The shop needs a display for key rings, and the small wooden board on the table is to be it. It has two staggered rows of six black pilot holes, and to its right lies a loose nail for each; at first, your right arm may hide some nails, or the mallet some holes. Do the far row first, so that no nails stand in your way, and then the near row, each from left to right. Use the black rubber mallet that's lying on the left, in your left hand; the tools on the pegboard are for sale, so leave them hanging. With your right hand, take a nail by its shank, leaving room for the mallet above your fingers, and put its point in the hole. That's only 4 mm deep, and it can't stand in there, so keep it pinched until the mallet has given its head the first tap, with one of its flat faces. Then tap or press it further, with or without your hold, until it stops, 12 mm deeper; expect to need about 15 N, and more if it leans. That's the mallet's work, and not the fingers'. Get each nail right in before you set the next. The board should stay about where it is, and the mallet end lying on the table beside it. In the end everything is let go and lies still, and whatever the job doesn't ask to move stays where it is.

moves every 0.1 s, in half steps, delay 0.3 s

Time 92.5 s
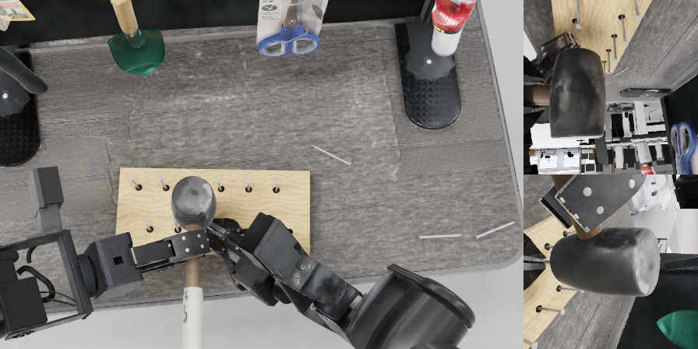C572 R482768312429547552559500581002e579703231 L481750303588534532535406504021e407694219

R500506500 L498534488497502506490
R498506500 L498532486495502507490
L496526487495502507490
L496524487495502505490
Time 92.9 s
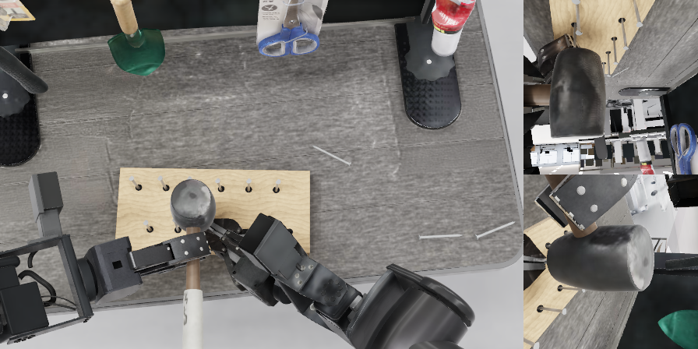C572 R482768312429547552559499581002e579703232 L481751303589532533533406502021e408694219

L496524487495502505490
L498524488495502505490
L498524488497502506490
L498524488497502506490
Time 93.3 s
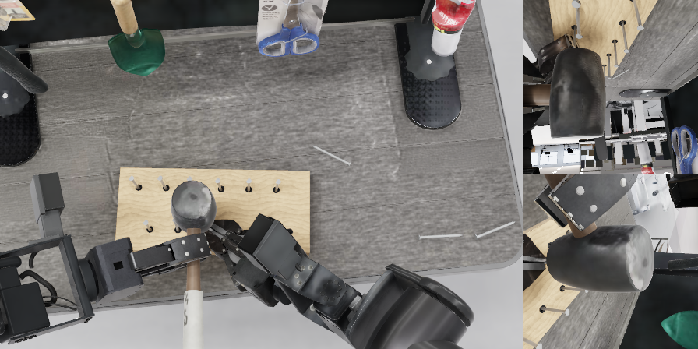C572 R482769312429547552559499581002e578703232 L481751303589532533533406502021e408694220

L498522488495502505490
R502498498500500502518 L494528485495502505490
R504498497500500502518 L490536483495502505490
R524492487496494485514 L492536483495502507490
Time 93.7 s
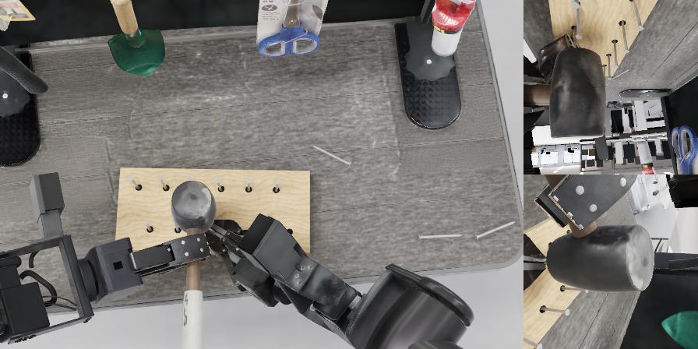C572 R482769312429547552559500581002e579702232 L481752303589532533533406502021e408694220

R547492480490490468500 L494532485495502507490
R576476486489486456500 L496528485497502506490
R598474488488482448500 L496528485497500506490
R623474498487480442500 L496528485495500507490
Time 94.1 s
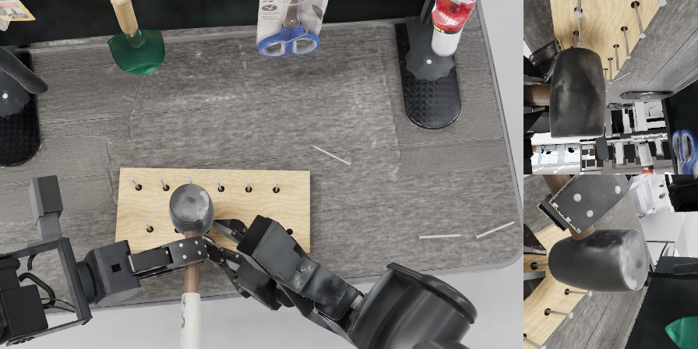C572 R485768309432556547556498583018e584700234 L481753302589532532533406502021e408694220

R636476505486478440500 L496528483495502507490
R647480517486478440500 L496530483495502505490
R650484525488480438500 L496532481495502505490
R649492531488480436500 L496534481495502507490
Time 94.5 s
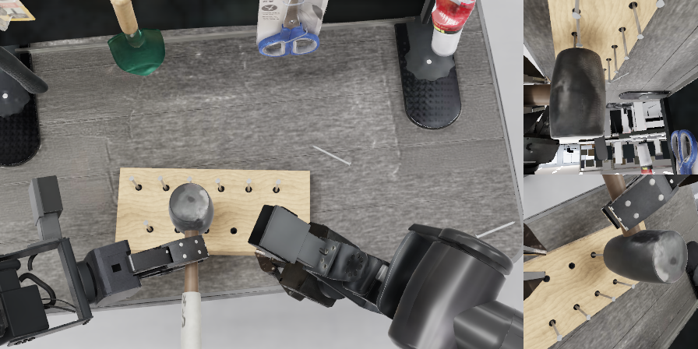C572 R507765305454584529540490591018e594691244 L480753303589532533533406502021e408694220

R643496534488478438500 L496534481493502507490
R632504539488478438500 L495538479493502507490
R622508538488480436500 L495540477493502507490
R588510535488480438500 L493544475495504509490
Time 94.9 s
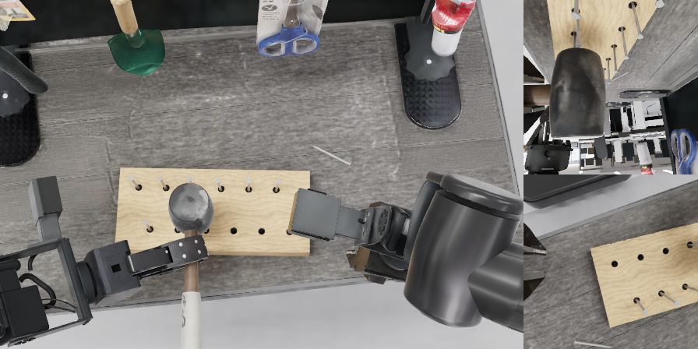C572 R535765306490599513519490598018e597679260 L480753303589531534532405501021e409694220

R564512532489478442500 L493546473495504509490
R535512527492480453500 L493544473493502511490
R518512520493486461500 L493544475491502511490
R502506514499492480500 L493544475493502511490
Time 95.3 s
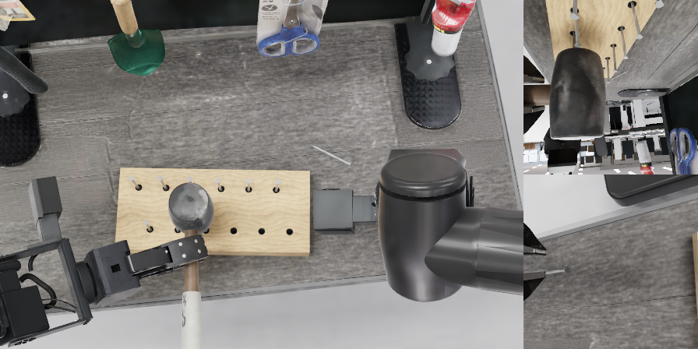C572 R555769310531595502501497600018e586670273 L480754303589529534531405500021e409694220

R499500510503496492500 L491544475493502511490
R505498505 L491544475493502511490
R506500503 L491544475493502511490
R506500503 L491544475493502511490
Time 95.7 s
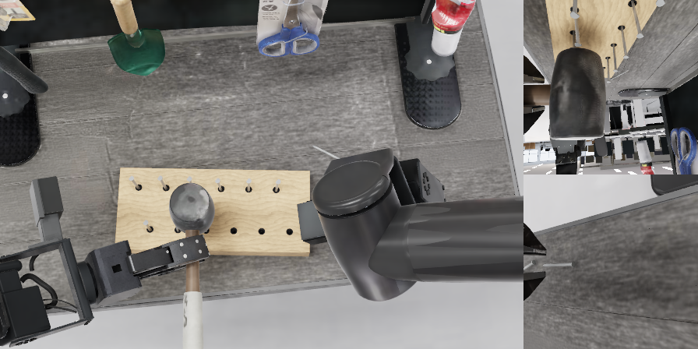C572 R557771312546589502494501600018e574668278 L481754303589530534531405500022e409694220

R506500503 L491544475493502511490
R504500502 L491544475493502511490
L491544475493502511490
L491544475493502511490
L491542475493502511490
